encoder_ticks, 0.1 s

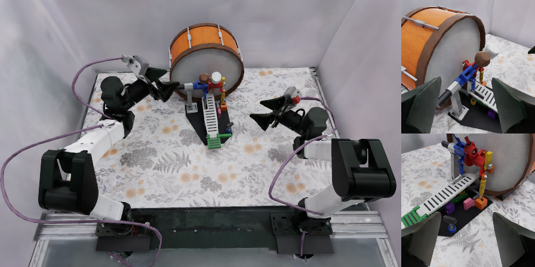R joints -2 92 30 68 -54 7, 374 -178 184, 61 79 6, 79 -61 -3, 70. L joints -7 86 53 43 42 -8, 424 139 301, 65 -75 13, -76 -65 1, 69. Camera -126 23 853, 51 2 -86, 0 -100 -2
2026,3091,2386,2824,1434,2128,70,1970,3028,2646,2541,2531,1962,69

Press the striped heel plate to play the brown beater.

2015,3098,2386,2889,1428,2163,70,1970,3028,2646,2541,2531,1962,70
